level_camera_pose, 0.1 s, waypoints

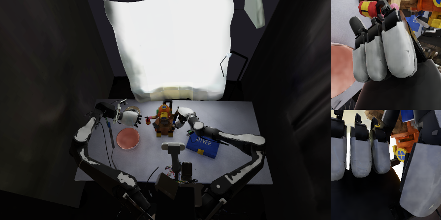R 39 1064 572, -84 53 -5, -2 -12 -99, 23, tips 33 99 74, 35 50 78, 22 77 10, 38 76 -3, 52 74 -17. L -230 1063 618, -6 97 25, 94 14 -31, 61, tips 30 -111 77, 31 -25 80, 21 -71 12, 36 -70 -1, 51 -70 -13. Camera 1200, -1 85 53, 100 2 0
R510766393416553495498488401023t500500500i500500500m500500500r500500500l500500500 L443766404494597525594514469061t500500500i500500500m500500500r500500500l500500500

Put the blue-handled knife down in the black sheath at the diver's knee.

R513764393415553495498488401030i500502499 L443766404494597525594514470066t500501500i500499500
